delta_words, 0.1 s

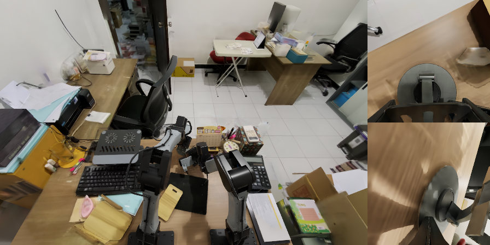R 35 837 501, -52 59 62, -34 -81 48, 0. L 10 772 539, 18 90 39, 92 -1 -40, 58. Camera 849, 1 74 68, 100 -1 0

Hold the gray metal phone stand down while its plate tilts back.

R right 3 down 6 near 5 tipnear 1 tipright 1 L right 5 up 12 away 11 tipnear 1 cw 1 close 41
